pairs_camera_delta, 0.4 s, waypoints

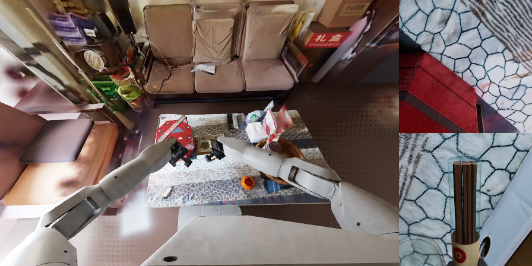R 133 172 928, 3 52 85, -53 -72 45, 14. L -131 169 824, 1 52 86, -64 66 -39, 86. Base. Camera 997, -2 -52 -86

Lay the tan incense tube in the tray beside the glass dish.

R: position x=+12 y=-42 z=+32 rotation rx=+0.5 ry=+2.2 rz=+3.2 grip=-6 | L: position x=+0 y=+0 z=+0 | base forward=+0 left=+0 turn_left=+0.0
